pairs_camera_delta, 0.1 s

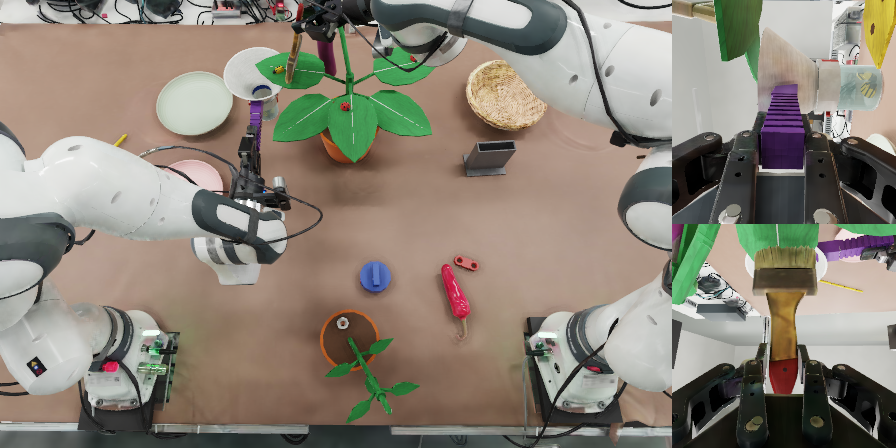R -67 -393 798, -82 -2 58, -23 93 -30, 30. L -194 -208 961, 4 -96 29, 2 29 96, 23. Camera 1053, -1 -35 -94

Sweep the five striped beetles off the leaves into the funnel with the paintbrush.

R: position x=-7 y=-1 z=+4 rotation rx=+0.1 ry=-0.2 rz=-0.4 grip=-30 | L: rotation rx=+0.0 ry=+0.0 rz=+0.1 grip=-23
